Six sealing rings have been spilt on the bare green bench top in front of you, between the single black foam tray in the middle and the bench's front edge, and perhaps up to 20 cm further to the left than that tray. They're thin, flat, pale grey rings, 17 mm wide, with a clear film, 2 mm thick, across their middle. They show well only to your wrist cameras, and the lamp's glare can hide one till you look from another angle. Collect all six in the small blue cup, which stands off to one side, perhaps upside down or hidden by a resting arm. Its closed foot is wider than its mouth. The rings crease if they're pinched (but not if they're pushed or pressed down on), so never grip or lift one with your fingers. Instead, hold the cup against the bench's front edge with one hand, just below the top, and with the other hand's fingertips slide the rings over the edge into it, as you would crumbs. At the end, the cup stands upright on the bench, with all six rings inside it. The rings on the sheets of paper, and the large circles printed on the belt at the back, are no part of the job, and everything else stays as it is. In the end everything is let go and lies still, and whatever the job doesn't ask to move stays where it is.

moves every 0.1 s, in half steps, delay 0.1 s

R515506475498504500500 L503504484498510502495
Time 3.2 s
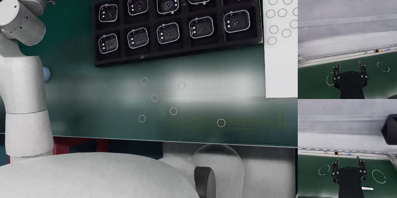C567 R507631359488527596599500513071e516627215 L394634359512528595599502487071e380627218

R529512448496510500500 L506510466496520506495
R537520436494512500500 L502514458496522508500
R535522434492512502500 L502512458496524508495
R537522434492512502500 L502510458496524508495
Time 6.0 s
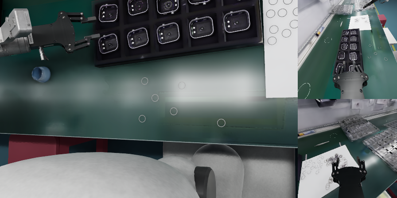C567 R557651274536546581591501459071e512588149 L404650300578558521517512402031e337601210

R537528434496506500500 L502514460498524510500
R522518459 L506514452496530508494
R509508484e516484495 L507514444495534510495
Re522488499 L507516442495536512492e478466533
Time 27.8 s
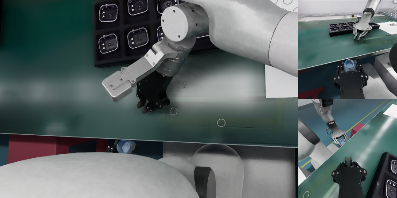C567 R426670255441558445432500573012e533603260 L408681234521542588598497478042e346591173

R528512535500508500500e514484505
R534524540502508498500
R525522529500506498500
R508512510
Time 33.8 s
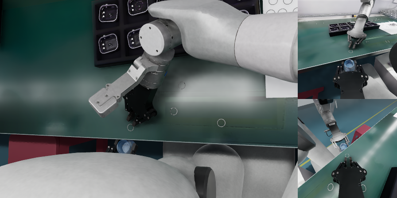C567 R417674246447559439424500565012e522603265 L408681234521542588598497478042e346591173

R498496498
R491498488
R487498481
R485498475
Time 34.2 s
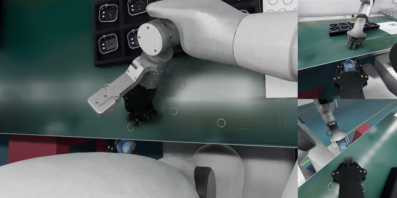C567 R416674246448559439424500565012e522603265 L408681234521542588598497478042e346591173

R487498475
R491498478
R491498480
R491498482
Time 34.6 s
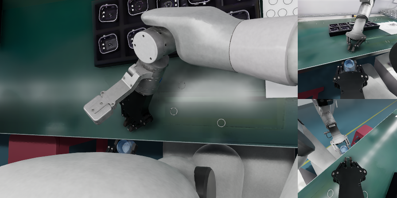C567 R414674243448559439424500565012e521604264 L408681234521542588598497478042e346591173

R491498480
R491498482
R493498486
R498498490
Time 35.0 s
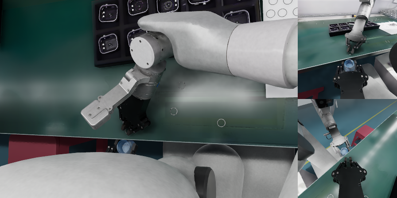C567 R413674241448559439424500565012e520605264 L408681234521542588598497478042e346591173

R498498492
R498498494
R500498494
R500498494
R500498496
hold
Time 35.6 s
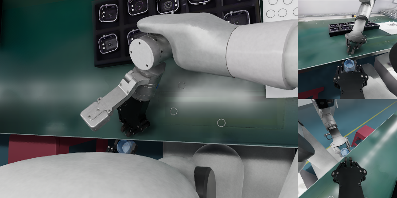C567 R413674240448559438424500565012e520605264 L408681234521542588598497478042e346591173

hold
R491498488
R485498479
R483498471
R483498471
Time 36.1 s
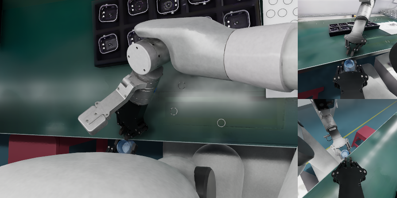C567 R411674237448559438424500565012e519606263 L408681234521542588598497478042e346591173

R481498471
R481498473
R489486483
R496474492
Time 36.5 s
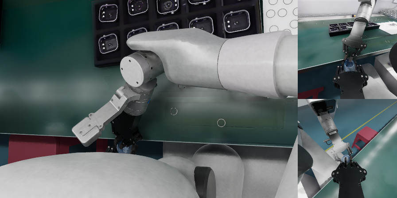C567 R408673232448559438424500565012e518607262 L408681234521542588598497478042e346591173

R523476517500510502500
R550482536502520502500
R560492539502522498500
R560496535500522498500
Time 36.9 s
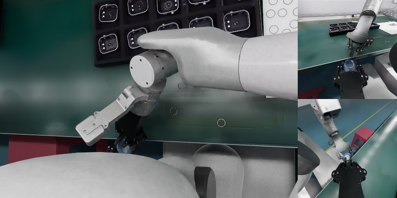C567 R413669235443559443429500571012e527605261 L408681234521542588598497478042e346591173

R562500537500524500500
R562502533500524500500e574488458
R562502533498524500500e570486454
R564502533498524500500
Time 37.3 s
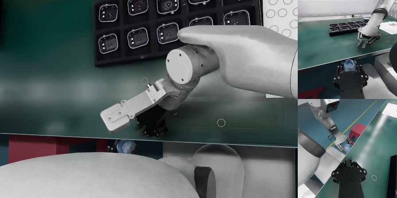C567 R425669242434559453442500581012e542601254 L408681234521542588598497478042e346591173

R560504533500522500500
R560502533500522500500
R564502535500524500500
R562504533500522498500
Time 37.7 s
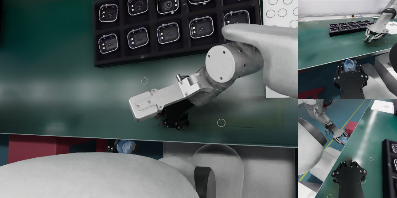C567 R437670248427559464456500590012e553597246 L408681234521542588598497478042e346591173

R549514526500518498500
R537522520500514500500
R521520511498508500500
R506512506
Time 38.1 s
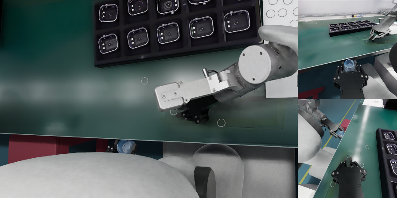C567 R446673253424559472466500594012e559593241 L408681234521542588598497478042e346591173

R486502501
R472498499
R466498496
R464498494
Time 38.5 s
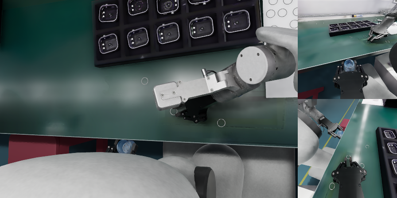C567 R444674253424559473467501594012e558595242 L408681234521542588598497478042e346591173

R462498492
R457496490
R453496488e474528503
R449498488e470530503
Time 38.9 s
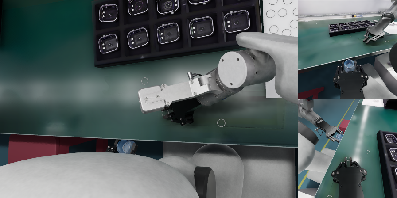C567 R436674251424559473467501594012e554598244 L408681234521542588598497478042e346591173

R445498487500494502500
R445498489502488502500
R445498487500484500500
R447498489500482500500
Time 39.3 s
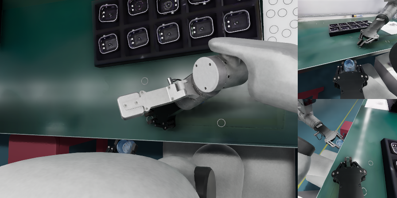C567 R426674248425559469462501592012e547604247 L408681234521542588598497478042e346591173

R451498488502476502500
R457498488502476502500
R470498493502484500500
R478498493502480500500
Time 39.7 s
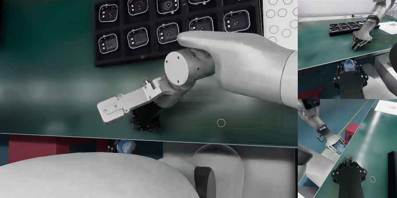C567 R417674244431559458448501585012e536607253 L408681234521542588598497478042e346591173

R482498493502476500500
R482498497502480500500
R484498497500482500500
R486498495500478502500
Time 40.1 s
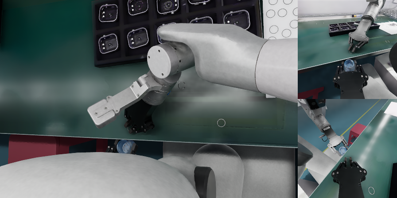C567 R414674242438559448436501577012e529607258 L408681234521542588598497478042e346591173

R488498497502480502500
R488498497502478500500
R490498493502474500500
R490498497502480500500e463498514
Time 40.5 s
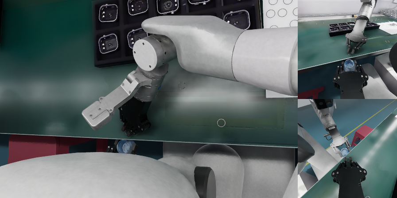C567 R413674240447558438424501565012e521607262 L408681234521542588598497478042e346591173

R494498502502492500500
R496498504
R498498504
R498498504
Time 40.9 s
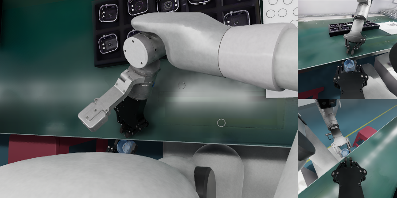C567 R412674239451559436420500560012e517607263 L408681234521542588598497478042e346591173

R498498504
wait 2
R494500490
R487500479
R484500469
R486500467
R486500469
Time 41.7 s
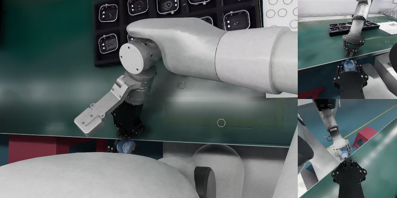C567 R409674236451559436421500561012e516607263 L408681234521542588598497478042e346591173

R484500467
R491486478
R497474488
R511478525502498500500
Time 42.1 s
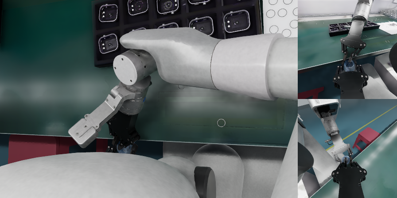C567 R407672232451559436420500561012e515608262 L408681234521542588598497478042e346591173

R525486557504496498500
R527492567506498496500
R527498567508498496500
R527502569508496496500
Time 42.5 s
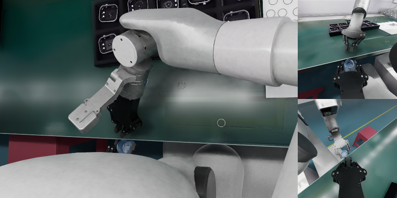C567 R411669241454562436419500558012e517604266 L408681234521542588598497478042e346591173

R525502567506496496500e495464530
R525502567506496496500e494462532
R530504571510496494500
R527504567508496496500
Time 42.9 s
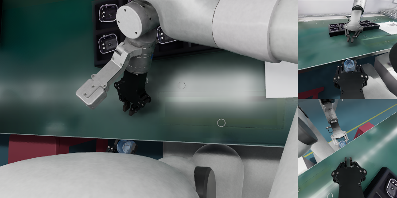C567 R417670254458566438417500556012e516598271 L408681234521542588598497478042e346591173

R525502565506496496500
R525502567506496496500e485464525
R523500565506496496500e483460527
R523514559508496496500
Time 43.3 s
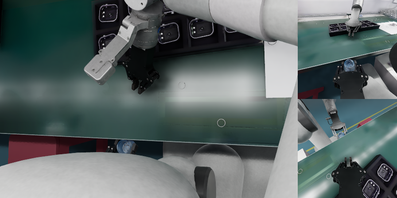C567 R423670267461569439415500553012e514593274 L408681234521542588598497478042e346591173

R518524547506496498500
R511522523
R502512504e489484511
R500512492e497480510
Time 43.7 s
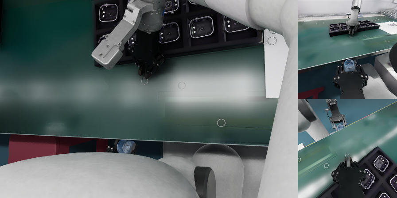C567 R425673274463571440414499551012e511591276 L408681234521542588598497478042e346591173

R499508488
R495506480
R493502474
R490502468
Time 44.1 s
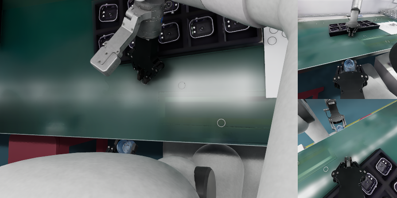C567 R423674271464572441414500552012e510589277 L408681234521542588598497478042e346591173

R490502466e502490504
R490502462e500490504
R490502464
R486500457
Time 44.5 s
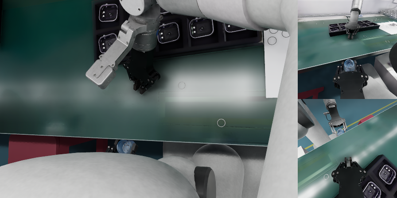C567 R421674265463572441415499552012e511588278 L408681234521542588598497478042e346591173

R486500453
R484502451
R484502451
R483502449
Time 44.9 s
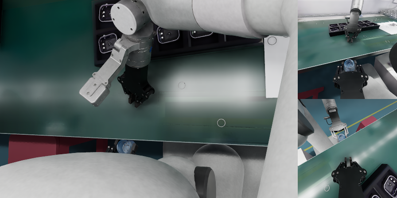C567 R417674257464572441415500552012e510588277 L408681234521542588598497478042e346591173

R483500449
R486500453
R486500459
R490502466e499520488
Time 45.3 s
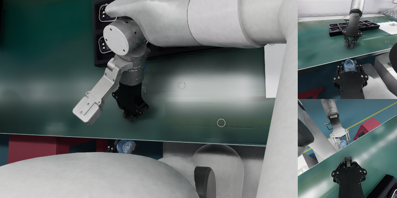C567 R414674248464572441415500552012e510590277 L408681234521542588598497478042e346591173

R495502478e503520488
R495500480
R495500482
R493500482
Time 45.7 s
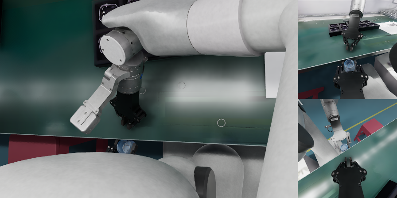C567 R413674244464572441414500552012e509593275 L408681234521542588598497478042e346591173

R493500482
R495500482
R495500480
R497502484e502514490
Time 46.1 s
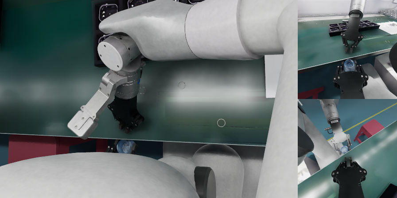C567 R411674242464572441414500552012e509593275 L408681234521542588598497478042e346591173

R500502490e504514492
R500500494
hold
hold
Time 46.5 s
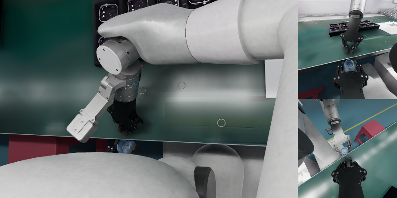C567 R411674240464572440414500552012e510594274 L408681234521542588598497478042e346591173

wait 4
R526470509
R551440519
R562428531
R562426531
R537456522
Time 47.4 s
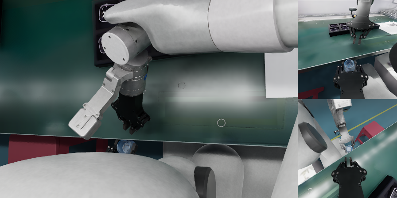C567 R421663243464571440414500551012e519589276 L408681234521542588598497478042e346591173

R511486511
hold
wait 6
R521510519498510502500
R542518540494520504500
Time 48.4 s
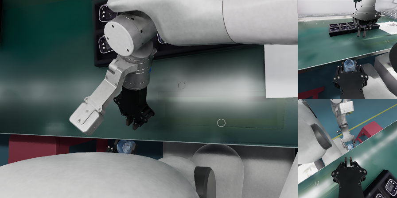C567 R424659245463571441415499552012e525586276 L408681234521542588598497478042e346591173

R548522542494522504500
R546522542494522504500
R548522544492524504500
R546522544494522504500
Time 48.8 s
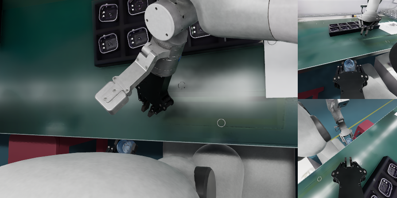C567 R433663253452567444423499564012e536586271 L408681234521542588598497478042e346591173

R546522542494522504500
R548522546492524506500
R548522542492522504500
R542522536494518502500
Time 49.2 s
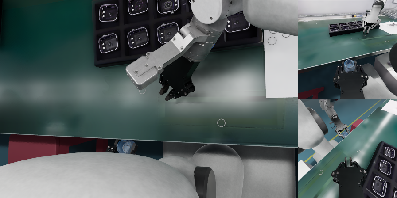C567 R442666262441563449434499575012e544586265 L408681234521542588598497478042e346591173

R533520528496516502500
R529518525496514502500
R523514519496512502500
R519512517498510502500
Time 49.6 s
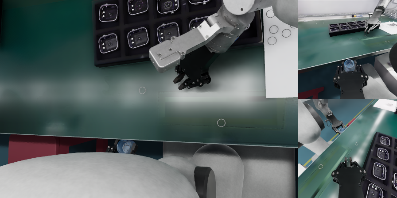C567 R448669268435560454442500581012e548587261 L408681234521542588598497478042e346591173

R512508509
R508512504
R504514502
R502518502
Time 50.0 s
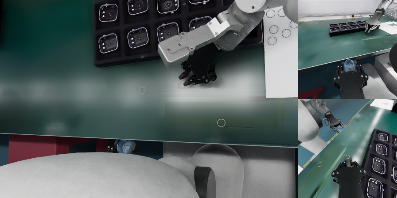C567 R450671270433559456445500583012e549587260 L408681234521542588598497478042e346591173

R502518500e494518494
R502518498e494518494
R500512498
R500506498
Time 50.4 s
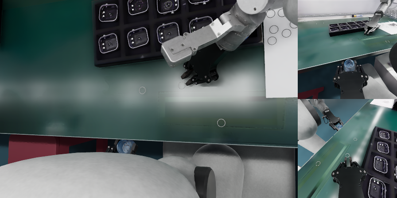C567 R450674270432559456445500583012e548589260 L408681234521542588598497478042e346591173

R502506498
R504506498
R504506498
R504506498
R504506498
R504506498
R504506498
R504506498
R504506498
R504506498
R504506498
R504506498
R504500496
R502494494
R502496496
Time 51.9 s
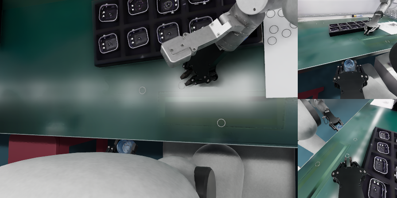C567 R450674270432559456445500583012e548590259 L408681234521542588598497478042e346591173

hold
R490500497
R479500489
R471500481
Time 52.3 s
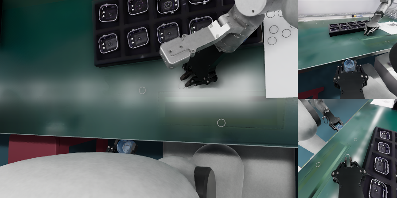C567 R449674269433559456445500584012e548590259 L408681234521542588598497478042e346591173

R471500477
R467498476
R465498474
R460498470
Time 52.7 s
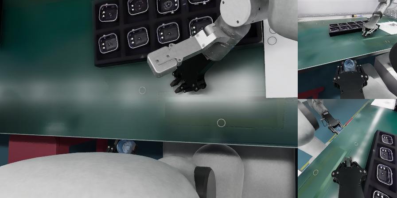C567 R443674265433559456445500584012e546591260 L408681234521542588598497478042e346591173

R458498470
R456498468
R456498468
R456498466
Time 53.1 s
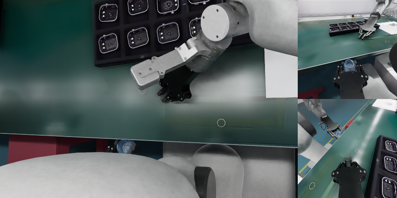C567 R435674260433559456445500584012e543594261 L408681234521542588598497478042e346591173

R456498468e478524497
R456498468498494502500e474524499
R456498466498492502500
R456500468500492500500
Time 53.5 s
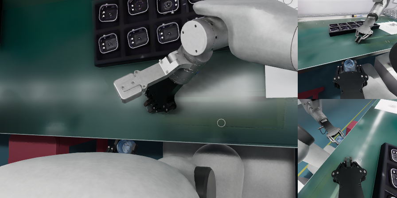C567 R426674254433559454443500582012e538597261 L408681234521542588598497478042e346591173

R456500468500490500500
R460498466500486502500
R466498468500484500500
R477500477500490500500
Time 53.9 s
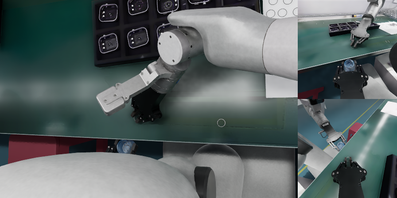C567 R418674248437559449437500578012e531600264 L408681234521542588598497478042e346591173

R481500483500488500500
R483500485500484500500
R483500485500486500500
R487500489500488500500
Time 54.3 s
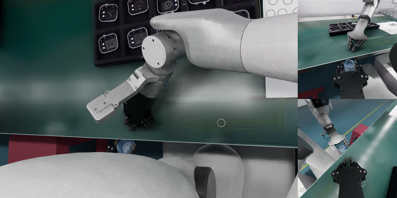C567 R414674243442559443430500571012e524601266 L408681234521542588598497478042e346591173

R494500492500492500500
R494500494502490500500
R494500490502484500500
R492500490502482500500
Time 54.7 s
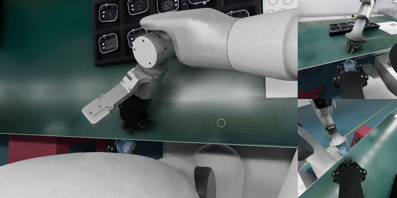C567 R413674241447559439424500566012e520601267 L408681234521542588598497478042e346591173

R492500492500486500500
R496500496500494500500
hold
hold
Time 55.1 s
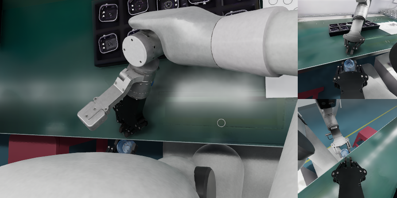C567 R411674240452559435420500560012e515601268 L408681234521542588598497478042e346591173

hold
R496500492
R491500480
R489500473
R486498467
